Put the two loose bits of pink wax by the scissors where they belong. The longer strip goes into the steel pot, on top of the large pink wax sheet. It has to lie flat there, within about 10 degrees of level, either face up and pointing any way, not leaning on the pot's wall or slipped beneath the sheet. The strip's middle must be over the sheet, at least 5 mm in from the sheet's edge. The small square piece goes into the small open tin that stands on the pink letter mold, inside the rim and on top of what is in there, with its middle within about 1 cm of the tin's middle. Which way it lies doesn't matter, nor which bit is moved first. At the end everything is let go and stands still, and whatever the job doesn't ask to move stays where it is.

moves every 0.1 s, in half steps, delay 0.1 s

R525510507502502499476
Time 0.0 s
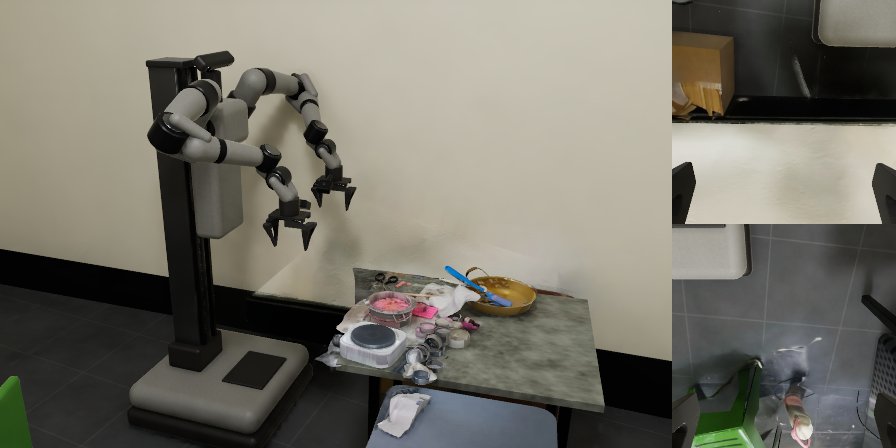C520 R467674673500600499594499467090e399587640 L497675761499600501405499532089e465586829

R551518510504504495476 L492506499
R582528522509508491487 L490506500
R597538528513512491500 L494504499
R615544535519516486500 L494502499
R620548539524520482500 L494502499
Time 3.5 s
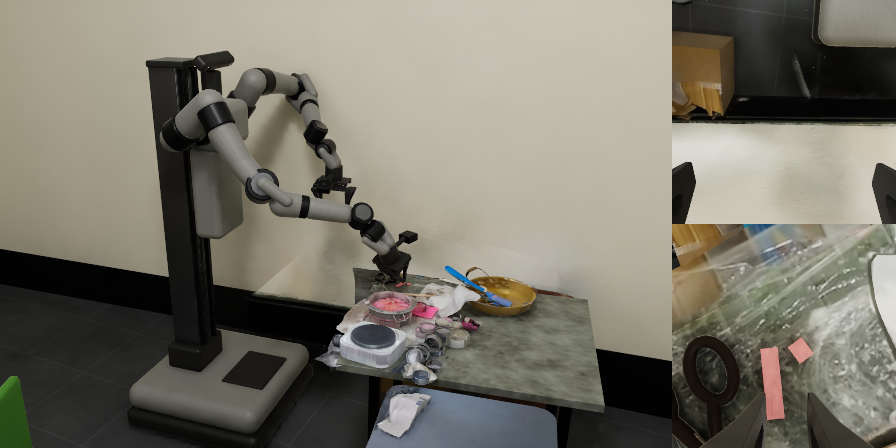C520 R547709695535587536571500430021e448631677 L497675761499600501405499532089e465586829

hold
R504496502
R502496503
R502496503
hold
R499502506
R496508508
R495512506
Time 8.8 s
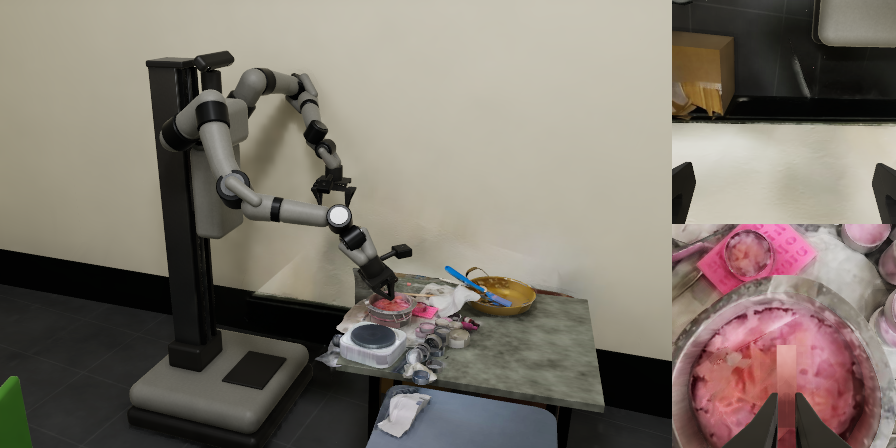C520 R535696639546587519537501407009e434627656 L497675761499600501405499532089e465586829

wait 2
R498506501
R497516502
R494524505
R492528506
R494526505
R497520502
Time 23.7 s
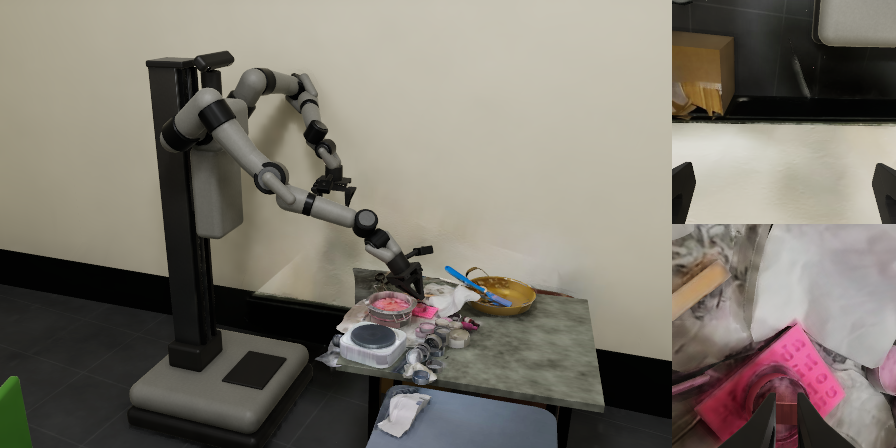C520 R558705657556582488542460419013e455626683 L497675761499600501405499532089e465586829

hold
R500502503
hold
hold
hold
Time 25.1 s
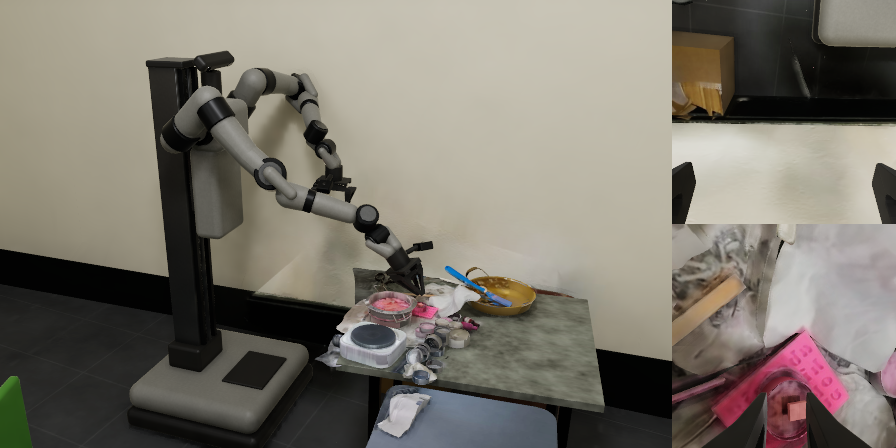C520 R558702660555583490544461419020e454623679 L497675761499600501405499532089e465586829

R486424495498502497526
R478440496497502500515e460504445
R476454498e468506459
R484478502
R487502499
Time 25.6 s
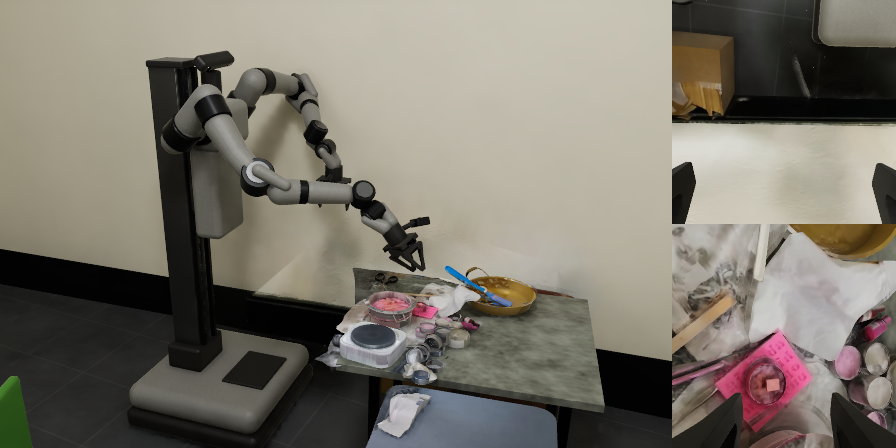C520 R555685662557582489542459419045e447622668 L497675761499600501405499532089e465586829

R493508497
R494506499
R497502500
R497504500
hold
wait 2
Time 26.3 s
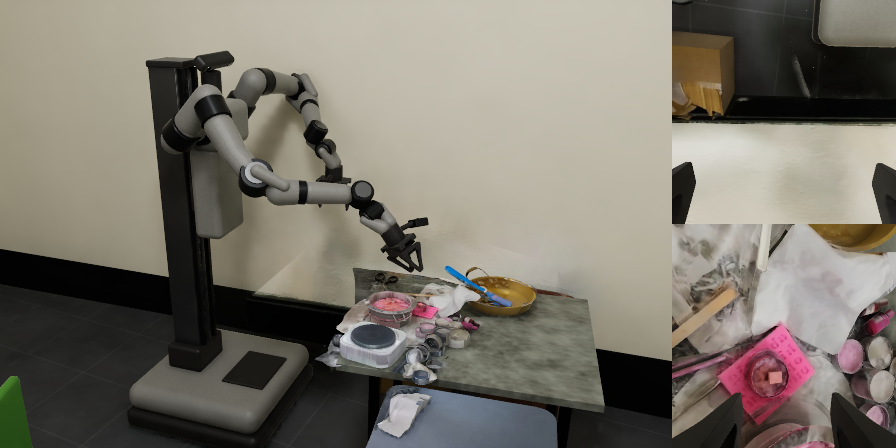C520 R554686661556582489543460419045e446622667 L497675761499600501405499532089e465586829

hold
hold
hold
hold
hold
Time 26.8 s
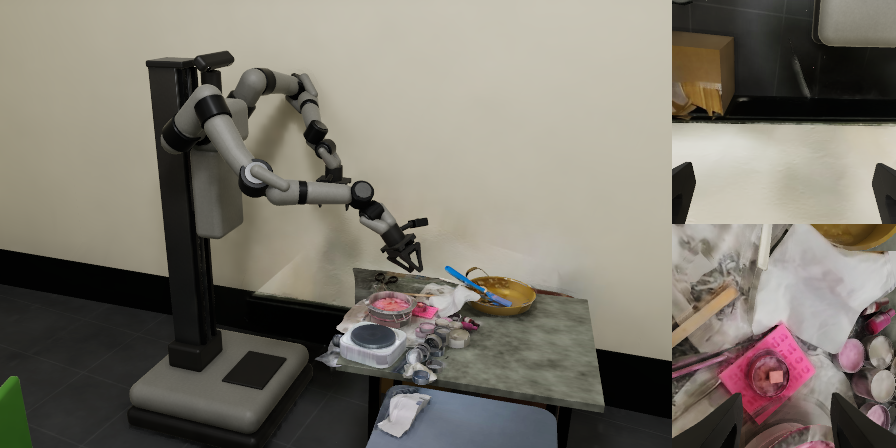C520 R554686661556582489542460419045e446622667 L497675761499600501405499532089e465586829

hold
hold
hold
hold
hold
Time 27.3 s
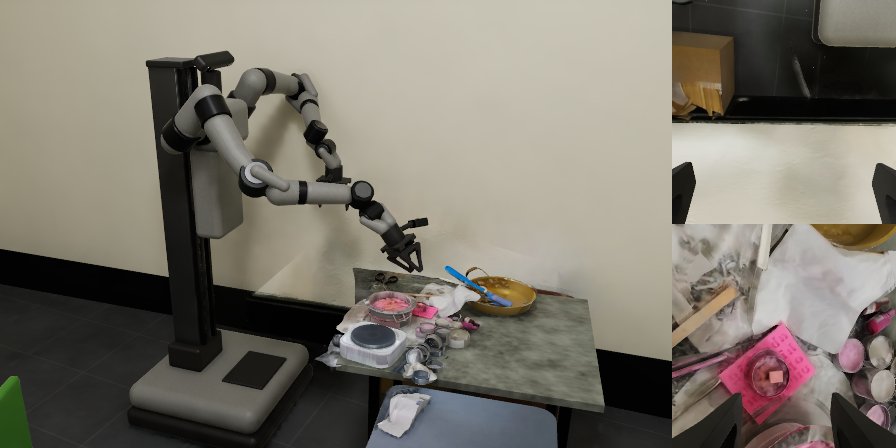C520 R554686661556582489542460419045e446622667 L497675761499600501405499532089e465586829

hold
hold
hold
hold
hold
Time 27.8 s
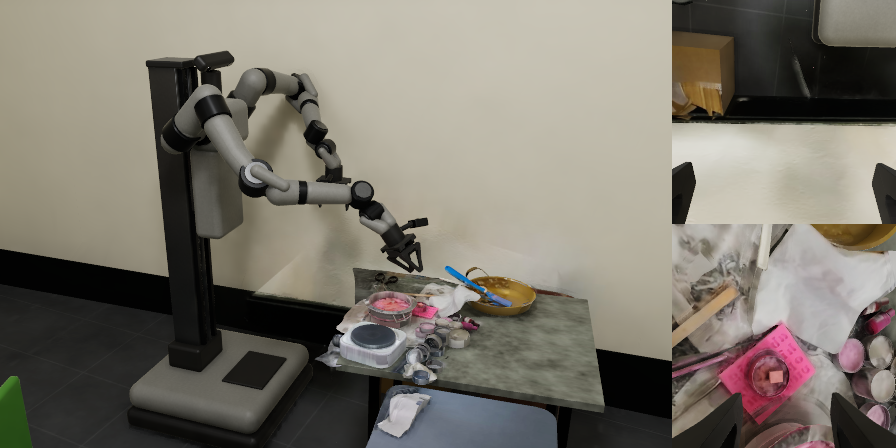C520 R554686661556582489542460419045e446622667 L497675761499600501405499532089e465586829

done
